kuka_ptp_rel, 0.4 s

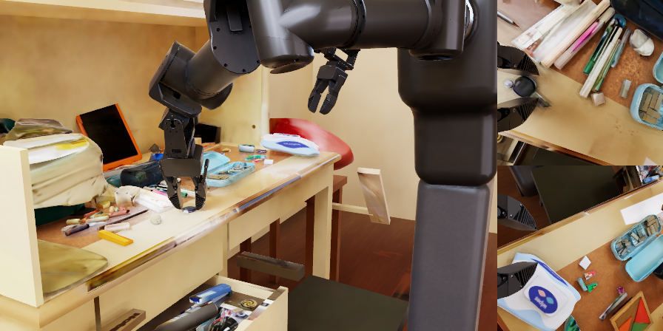R joints 45 -95 -49 -116 -46 47 55, 427 -349 338, 21 40 -89, 89 -46 0, 45. L joints -93 64 -107 -100 51 40 -35, 484 270 194, 17 -37 -91, -91 -42 0, 31. Camera -146 1137 528, 47 -85 -23, -88 -48 0

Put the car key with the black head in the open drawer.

R: GRIP(46.1)
L: PTP_REL {A1 -1.39, A2 0.90, A3 0.18, A4 -1.43, A5 0.05, A6 1.28, A7 -0.62}
L: GRIP(0.0)
